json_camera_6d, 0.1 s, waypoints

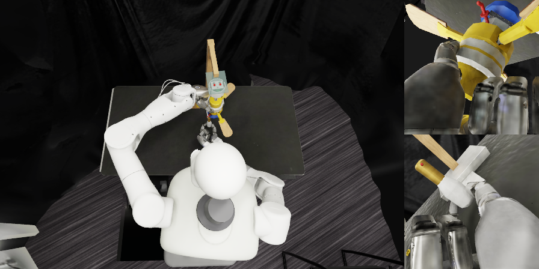R 44 -60 1318, 23 -93 27, 96 19 -19, 26, tips -41 -84 199, -38 -117 199, -17 -80 100, 3 -81 93, 21 -87 83. L 57 -156 1137, 46 47 75, 35 -87 34, 75, tips -45 62 201, -46 153 200, -13 80 100, 8 81 93, 26 87 83. Camera 1275, 1 -35 -94
{"right": {"position": [0.044, -0.060, 1.318], "rotation": [-0.130, -0.306, -0.943, 0.964, 0.186, -0.193], "gripper": 0.026, "thumb": [-0.041, -0.084, 0.199], "index": [-0.038, -0.117, 0.199], "middle": [-0.017, -0.080, 0.100], "ring": [0.003, -0.081, 0.093], "little": [0.021, -0.087, 0.083]}, "left": {"position": [0.057, -0.156, 1.137], "rotation": [-0.816, -0.109, 0.568, 0.350, -0.875, 0.335], "gripper": 0.075, "thumb": [-0.045, 0.062, 0.201], "index": [-0.046, 0.153, 0.200], "middle": [-0.013, 0.080, 0.100], "ring": [0.008, 0.081, 0.093], "little": [0.026, 0.087, 0.083]}}

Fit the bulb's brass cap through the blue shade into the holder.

{"right": {"position": [0.054, -0.082, 1.316], "rotation": [-0.125, -0.229, -0.965, 0.897, 0.390, -0.208], "gripper": 0.000, "thumb": [-0.041, -0.084, 0.199], "index": [-0.038, -0.117, 0.200], "middle": [-0.017, -0.080, 0.100], "ring": [0.003, -0.081, 0.093], "little": [0.021, -0.087, 0.083]}, "left": {"position": [0.056, -0.157, 1.137], "rotation": [-0.812, -0.112, 0.573, 0.350, -0.879, 0.324], "gripper": 0.030, "thumb": [-0.045, 0.062, 0.201], "index": [-0.046, 0.153, 0.200], "middle": [-0.013, 0.080, 0.100], "ring": [0.008, 0.081, 0.093], "little": [0.026, 0.087, 0.083]}}
